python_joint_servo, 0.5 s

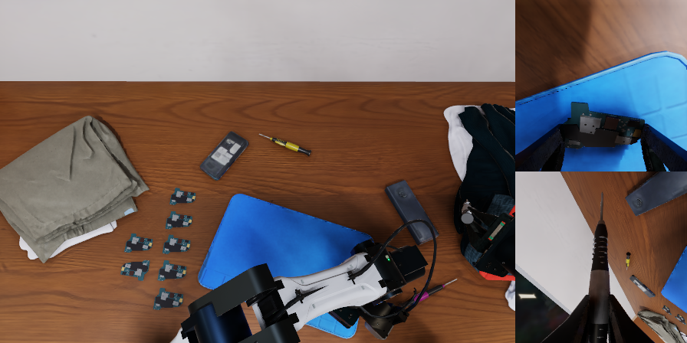R joints -40 57 48 -39 -44 86, 271 -323 233, 82 22 -53, -57 42 -71, 15. L joints -66 129 97 -59 0 62, 169 -137 17, 1 3 -100, -78 63 1, 58. Camera 23 35 837, 48 1 -88, 1 -100 0
right.servo_j([-0.697, 0.987, 0.841, -0.686, -0.764, 1.509])
right.gripper.move(0.015)
left.servo_j([-1.160, 2.248, 1.695, -1.036, -0.006, 1.089])
left.gripper.move(0.058)

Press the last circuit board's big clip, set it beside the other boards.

right.gripper.move(0.000)
left.servo_j([-1.080, 2.125, 1.661, -1.122, 0.005, 0.879])
left.gripper.move(0.048)
